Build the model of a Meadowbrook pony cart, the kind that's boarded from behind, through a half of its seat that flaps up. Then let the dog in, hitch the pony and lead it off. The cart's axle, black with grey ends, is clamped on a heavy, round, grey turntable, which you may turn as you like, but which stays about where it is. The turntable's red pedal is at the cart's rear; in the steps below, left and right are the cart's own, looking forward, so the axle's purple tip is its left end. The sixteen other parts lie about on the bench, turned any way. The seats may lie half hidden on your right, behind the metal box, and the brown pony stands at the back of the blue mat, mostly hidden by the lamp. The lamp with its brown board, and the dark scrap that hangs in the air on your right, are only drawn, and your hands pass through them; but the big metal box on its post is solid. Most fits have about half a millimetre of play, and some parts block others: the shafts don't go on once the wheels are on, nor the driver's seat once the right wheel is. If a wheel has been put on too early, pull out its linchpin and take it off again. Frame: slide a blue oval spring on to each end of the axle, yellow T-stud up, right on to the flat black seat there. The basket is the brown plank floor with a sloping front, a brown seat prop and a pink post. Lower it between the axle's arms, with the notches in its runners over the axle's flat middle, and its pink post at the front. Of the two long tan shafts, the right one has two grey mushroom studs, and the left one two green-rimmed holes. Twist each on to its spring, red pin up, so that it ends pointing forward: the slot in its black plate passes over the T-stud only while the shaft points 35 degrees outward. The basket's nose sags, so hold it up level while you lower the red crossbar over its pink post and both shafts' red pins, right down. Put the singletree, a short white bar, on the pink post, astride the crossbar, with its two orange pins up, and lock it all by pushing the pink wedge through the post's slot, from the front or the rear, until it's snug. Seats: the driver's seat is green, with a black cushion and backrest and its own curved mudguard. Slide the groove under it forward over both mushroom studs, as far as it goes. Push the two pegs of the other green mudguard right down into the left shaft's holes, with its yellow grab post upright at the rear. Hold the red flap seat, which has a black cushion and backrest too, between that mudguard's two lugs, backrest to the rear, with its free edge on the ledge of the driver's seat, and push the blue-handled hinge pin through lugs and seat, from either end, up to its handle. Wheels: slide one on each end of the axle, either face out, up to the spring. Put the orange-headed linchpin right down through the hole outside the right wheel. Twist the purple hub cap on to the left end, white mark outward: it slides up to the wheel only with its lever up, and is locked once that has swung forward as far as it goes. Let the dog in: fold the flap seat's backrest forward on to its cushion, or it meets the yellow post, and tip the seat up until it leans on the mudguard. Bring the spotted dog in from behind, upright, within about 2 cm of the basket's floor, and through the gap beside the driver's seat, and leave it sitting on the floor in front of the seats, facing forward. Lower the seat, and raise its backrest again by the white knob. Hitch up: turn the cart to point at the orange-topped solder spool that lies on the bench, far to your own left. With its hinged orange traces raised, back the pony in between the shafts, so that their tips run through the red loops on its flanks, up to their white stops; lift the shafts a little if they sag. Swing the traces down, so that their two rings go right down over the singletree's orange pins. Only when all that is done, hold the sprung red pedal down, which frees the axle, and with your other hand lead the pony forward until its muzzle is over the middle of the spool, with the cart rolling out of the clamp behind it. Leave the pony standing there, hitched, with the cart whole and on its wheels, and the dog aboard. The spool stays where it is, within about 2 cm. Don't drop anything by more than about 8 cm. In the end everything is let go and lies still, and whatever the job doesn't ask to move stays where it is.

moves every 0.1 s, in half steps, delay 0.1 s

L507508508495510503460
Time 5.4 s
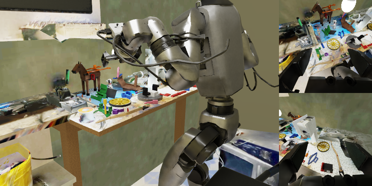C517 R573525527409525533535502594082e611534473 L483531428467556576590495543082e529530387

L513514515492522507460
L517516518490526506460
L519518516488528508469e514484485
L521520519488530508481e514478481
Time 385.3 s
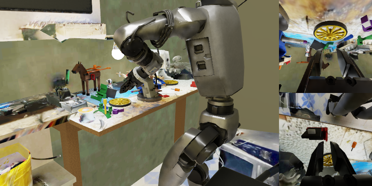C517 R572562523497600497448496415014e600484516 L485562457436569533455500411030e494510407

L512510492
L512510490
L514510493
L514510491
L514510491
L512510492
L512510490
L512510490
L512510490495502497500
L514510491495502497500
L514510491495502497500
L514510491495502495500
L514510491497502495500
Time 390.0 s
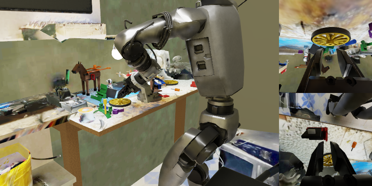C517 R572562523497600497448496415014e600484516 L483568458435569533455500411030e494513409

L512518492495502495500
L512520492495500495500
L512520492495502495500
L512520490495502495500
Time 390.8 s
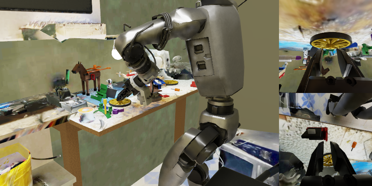C517 R572562523497600497448496415014e600484516 L482570458435569533455499411030e494515409

L514514491495502493500
L514512491495500493500
L515512489495500495500
L514512491495502495500
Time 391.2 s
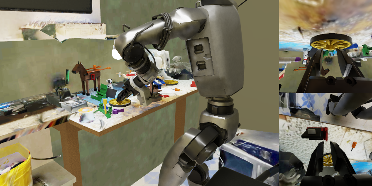C517 R572562523497600497448496415014e600484516 L482571458436569533455500411030e494515409

L514510493497502495500
L514510493495502495500
L514510491495502495500
L514510491495502495500
L514510491495502495500
L514510491495502495500
L514510491495502495500
L514510491495502495500
L514510491495502495500
L516512491495502495500
L516512491
L512508492
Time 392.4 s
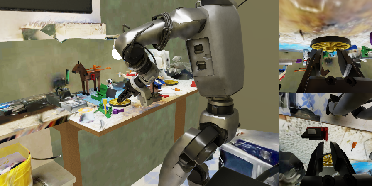C517 R572562523497600497448496415014e600484516 L483572458437571532455499411030e494515409

L509506496
L509504498
L507504497
L509504498
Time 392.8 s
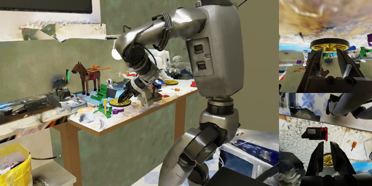C517 R571562523497600497448496415014e600484516 L483572457437571532455499411030e494515409

L509504498
L507504497
L507504497
L507504497
L507504497
L507504497
L507504497
L507504497
L506504499
L504502501
L502500502
L500498502
L497496503
L497498503
L499498504
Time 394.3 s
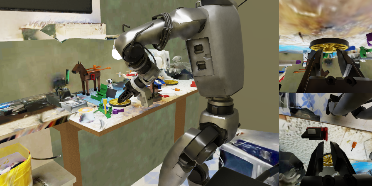C517 R571562523497600497448496415014e600484516 L483572457437571531454498411030e494515409

hold
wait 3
L497496503
L497496505
L497496503
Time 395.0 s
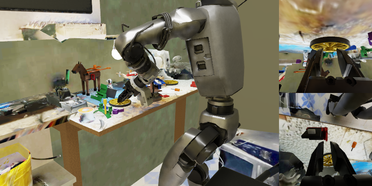C517 R571562523497600497448496415014e600484516 L483571458437571531454499411030e494515409

hold
hold
hold
hold
L500500500502500500470
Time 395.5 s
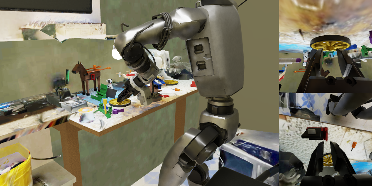C517 R571562523497600497448496415014e600484516 L483571458437572531454499411030e494514409

L500500500502500500470
L500500500500500500481
L500500498500500500481
L500502498500500500481
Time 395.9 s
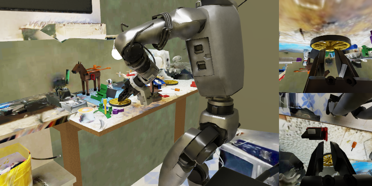C517 R571562523497600497448496415014e600484516 L483571458438571532454499411019e494514409

hold
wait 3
L500490498
L500476500
L502466500500500498490
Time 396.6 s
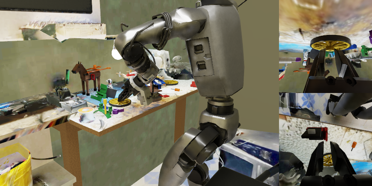C517 R571562523497600497448496415014e600484516 L482569458437571532454499411019e494513409

L504464501501500496490
L504478499
L507486497506496483490
L507490495511490470490
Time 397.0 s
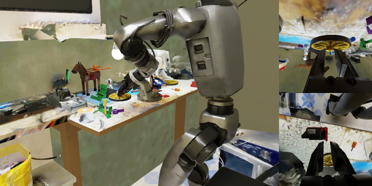C517 R571562523497600497448496415014e600484516 L483565458439573532455502411019e494508407

L507486495513488460490
L510488500512490455490
L512492503510492453490
L516496503508492453490
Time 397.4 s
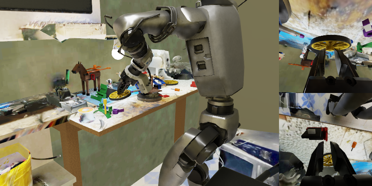C517 R571562523497600497448496415014e600484516 L483562457455583534464518409019e494502403

L515498505508490453490
L511498504508488455490
L509500506508486455490
L507500506507484457490
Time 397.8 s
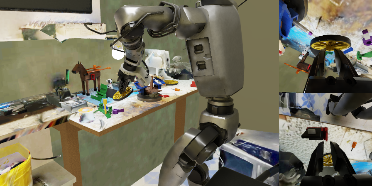C517 R571562523497600497448496415014e600484516 L485562457474590536474529408019e495497401

L504500509507482457490
L500498510509482457490
L499496514511482457490
L501496516513484458490
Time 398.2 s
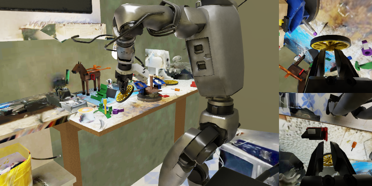C517 R571562523497600497448496415014e600484516 L486563458496593538493537407019e495497402

L499494514510488472490
L499492514514488472490
L499490514517486469490
L501492513521484461490
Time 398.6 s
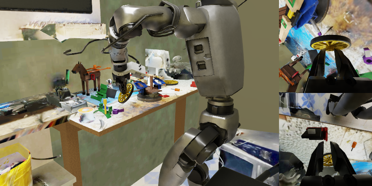C517 R571562523497600497448496415014e600484516 L487563460511589544507543410019e494498403

L502494511521484460490
L502496509520486465490
L502496509517488471490
L503496507516488475490
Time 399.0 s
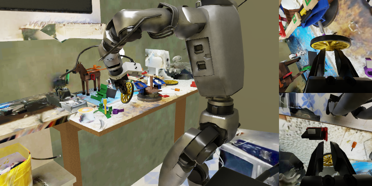C517 R571562523497600497448496415014e600484516 L488564461524582552521548415019e494500404

L501494506512490480490
L497496505512490482490
L496498507512490480490
L496500507513488476490
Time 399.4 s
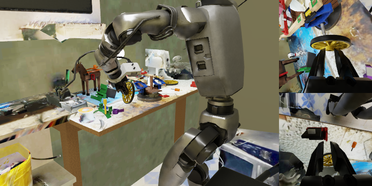C517 R571562523497600497448496415014e600484516 L489564461532575558532549419019e493503405

L494496507512490482490
L492496507512488484490
L490498506512488484490
L490500506512488480490
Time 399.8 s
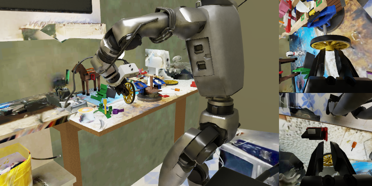C517 R571562523497600497448496415014e600484516 L489565462536568563540550423019e493506406

L491500504512488482490
L489500502507490487490
L490500498503494495490e505514497
L492500500
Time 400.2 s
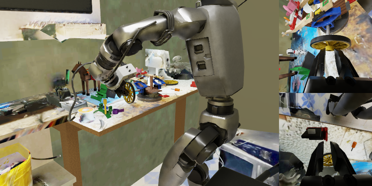C517 R571562523497600497448496415014e600484516 L489565463539561569548550428019e493510408

L492498500
L492498500
L492498500
L492498500
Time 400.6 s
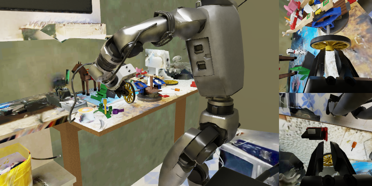C517 R571562523497600497448496415014e600484516 L489565463540560569549550428019e494511408

L494500501
L494500501
L492500500
L492500498
L492500498
L492498500
L496500501
L497500503
L497500503
L496500501
L496500501
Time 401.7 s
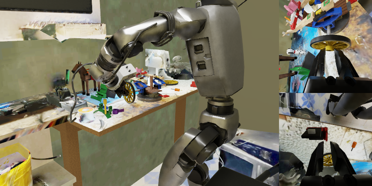C517 R571562523497600497448496415014e600484516 L489565463539560570549550429019e494511408

L496500501
L494500501
L494500499
L494500499
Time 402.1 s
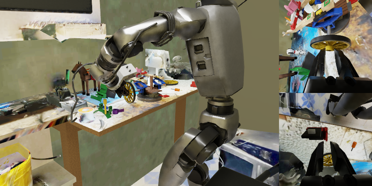C517 R571562523497600497448496415014e600484516 L489565463539560570549550429019e494511407

L494500499
L494500499
L494500499
L494500499
L494500499
L494500499
L494500499
L494500499
L496500499
L496500499
L494500499
L494500499
L494500499
L494500499
L494500499
L494500499
L494500499
L494500499
L494500499
L496500501
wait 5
L496498501
L494498501
L496498501
L496500501
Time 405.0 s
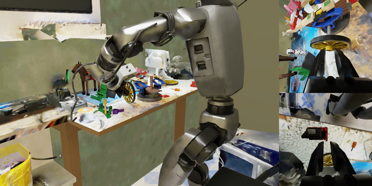C517 R571562523497600497448496415014e600484516 L489565463539560569549550429019e494511408

L496500499
L496498499
hold
hold
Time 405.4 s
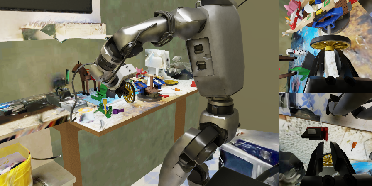C517 R571562523497600497448496415014e600484516 L489565463539561569549550429019e494511408

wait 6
L498500502500498500490
hold
hold
hold
hold
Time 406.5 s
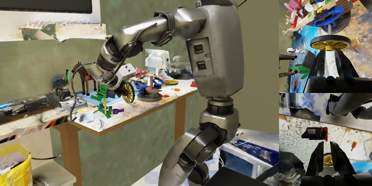C517 R571562523497600497448496415014e600484516 L488565463538561570550550429019e494510407

hold
L502500502
L503500503
L507500504
L509500504
L511500504
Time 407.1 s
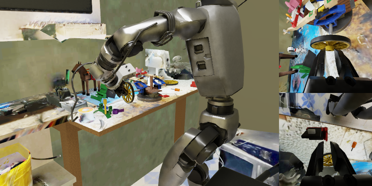C517 R571562523497600497448496415014e600484516 L488565464536561570551550430019e494510407

L511500504
L513500505
L513500505
L515500505
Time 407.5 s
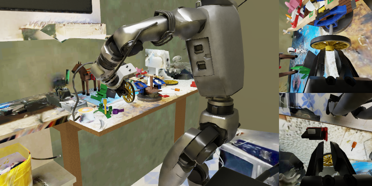C517 R571562523497600497448496415014e600484516 L489565464536561570551550430019e494510407

L514500503
L514500503
L514500503502506498490
L512500503503506497490
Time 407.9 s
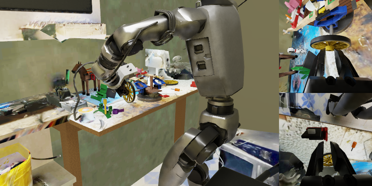C517 R571562523497600497448496415014e600484516 L489565465535562570551550430019e494509407

L512500503503506497490
L512500503
L514500503
L514500503
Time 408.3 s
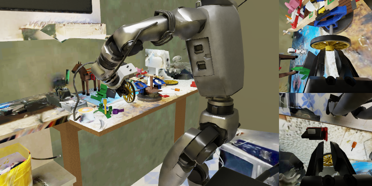C517 R571562523497600497448496415014e600484516 L489565465536561570551550430019e494510407

L514500503
L514500503
L512500503
L512500503
L512500503
L514500503
L512500501
L509500498
L505500497
L505500497
L503500497
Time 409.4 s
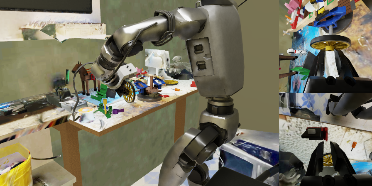C517 R571562523497600497448496415014e600484516 L489565464537561570550550430019e493510407

L501500496
L499500496
L497498495
hold
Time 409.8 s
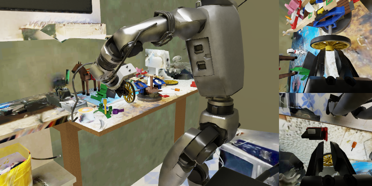C517 R571562523497600497448496415014e600484516 L489565464538560570550550429019e493511408

hold
hold
hold
hold
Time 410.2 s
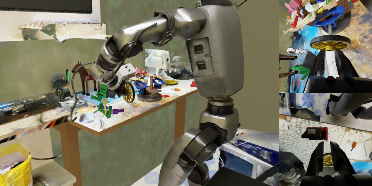C517 R571562523497600497448496415014e600484516 L489565464538560570550550429019e494511408

hold
hold
L504500499
L506500499
L506500499
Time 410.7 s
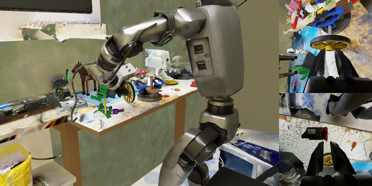C517 R571562523497600497448496415014e600484516 L489565464538560570550550430019e494511407

L504502499
hold
hold
hold
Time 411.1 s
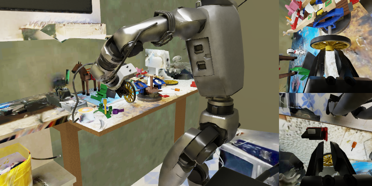C517 R571562523497600497448496415014e600484516 L489565464538560570550550430019e494510407

L502502500
L503500503
hold
L504500501
L505500503
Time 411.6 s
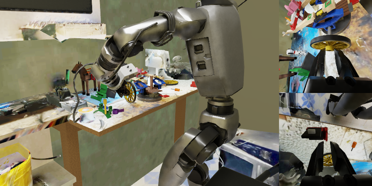C517 R571562523497600497448496415014e600484516 L490565464538560570550550430019e494510407

L503500503
hold
hold
hold
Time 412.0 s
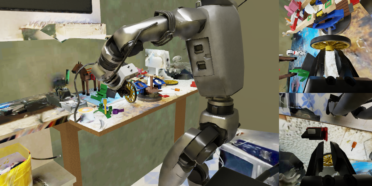C517 R571562523497600497448496415014e600484516 L490565464538560570551550430019e494510407

hold
L505500503
L509500506
L512500509
L510500508
L510498508
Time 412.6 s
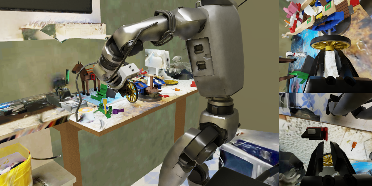C517 R571562523497600497448496415014e600484516 L492565465538560570550550430019e494509407

L510498508
L509500508
L512500509
L510500508
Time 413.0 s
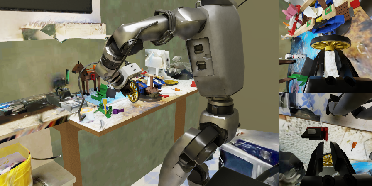C517 R571562523497600497448496415014e600484516 L494565466538560570550550430019e494509406

L510498508
L507498506
L505498505
L505500505
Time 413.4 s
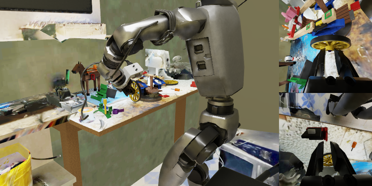C517 R571562523497600497448496415014e600484516 L495565467538560570550550429019e494509406

L507500506
L507498506
L507498506
L507498506
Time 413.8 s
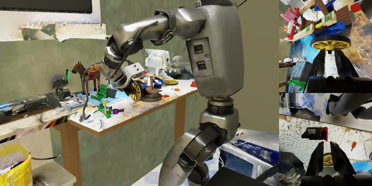C517 R571562523497600497448496415014e600484516 L496565468538560570550550429019e494509406

L507500508
L507500506
L507500506
L509498506
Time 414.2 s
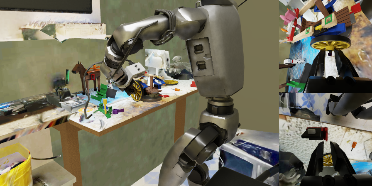C517 R571562523497600497448496415014e600484516 L497565469538560570550550430019e494509406

L505498505
L503498505
hold
hold
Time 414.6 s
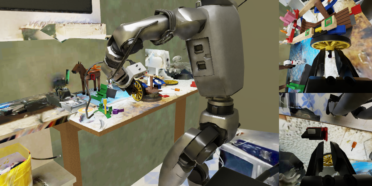C517 R571562523497600497448496415014e600484516 L498565469538561570550550430019e494509406

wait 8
L500500500
L498500498
L498500498500500500514
L497500497500500500509
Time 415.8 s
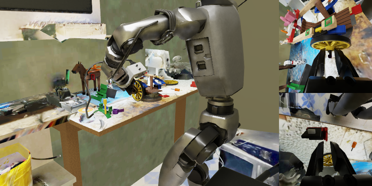C517 R571562523497600497448496415014e600484516 L498565469538560570550550430020e494509406

L497500497500500500507
L495502497
L493502496
L493502496
